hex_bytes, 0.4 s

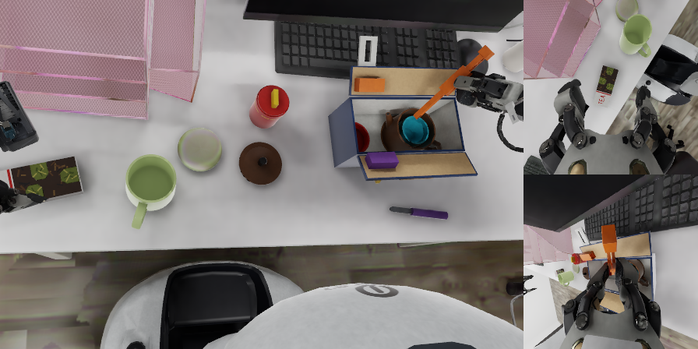R 518 660 331, -44 72 54, 85 53 -2, 11. L -169 659 141, 49 82 31, 54 0 -84, 88. Camera 851, 23 95 22, 97 -24 0

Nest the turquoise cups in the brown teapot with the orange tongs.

7F483085A76C7AFAF1F86800800800800800800444
